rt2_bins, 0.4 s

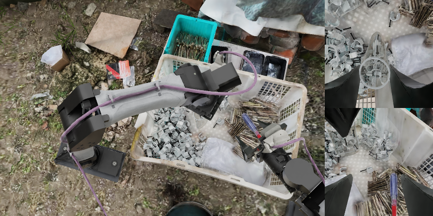R 199 -89 408, 63 73 -25, 76 -65 1, 74. L 227 54 393, 15 -13 -98, -28 -96 8, 42. Camera 58 16 1224, 17 18 -97, 27 -95 -13

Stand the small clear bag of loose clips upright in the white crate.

0 128 128 128 128 128 128 35 126 132 96 133 132 128 143
